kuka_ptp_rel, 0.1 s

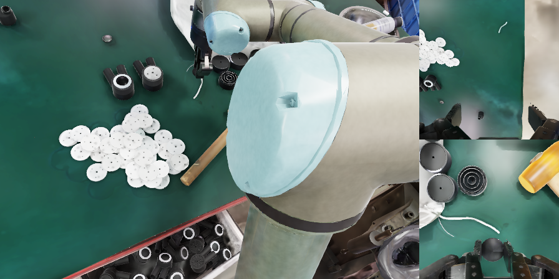R joints 80 -66 96 -123 -89 -90, 638 -227 110, 5 1 -100, -99 15 -5, 32. L joints 72 -128 111 -103 -82 -16, 372 322 447, 51 0 -86, -2 100 -1, 87. Camera 82 7 781, 44 -26 -86, -28 -95 14

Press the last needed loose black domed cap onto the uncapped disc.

R: PTP_REL {A1 2.01, A2 2.00, A3 -3.22, A4 1.63, A5 0.04, A6 2.19}
R: GRIP(21.3)
